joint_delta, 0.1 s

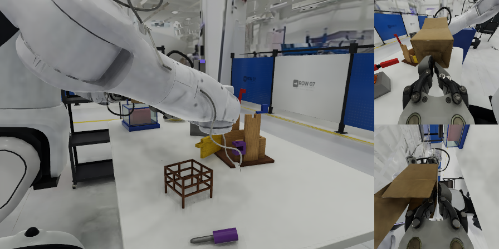R joints -48 -53 28 -69 49 -20 78, 321 -44 155, -32 94 -7, 0 -7 -100, 2. L joints 99 -49 -60 -106 78 -31 27, 286 40 178, 33 -94 8, -94 -33 2, 0. Camera 161 -746 267, 33 91 -24, 94 -34 0

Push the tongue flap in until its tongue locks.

R500500500500500500500498 L487482508498499501482501
